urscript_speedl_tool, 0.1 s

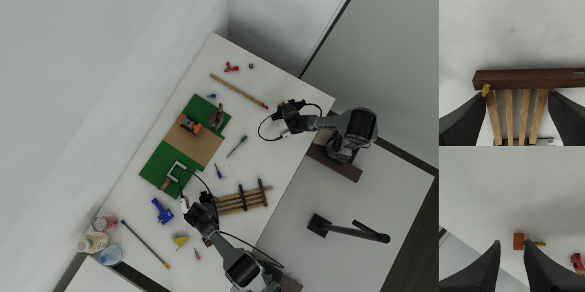R 274 1406 409, 2 84 55, -88 27 -38, 24. L -24 1419 -11, 24 97 7, -22 -2 98, 65. Camera 1440, 0 99 17, 100 0 0

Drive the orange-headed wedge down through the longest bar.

speedl(in_tool([0.006, 0.003, 0.027, 0.00, 0.00, 0.00]), a=5) # right
rq_move(190) # right
speedl(in_tool([0.000, 0.000, 0.000, 0.00, 0.00, 0.00]), a=5) # left
rq_move(183) # left
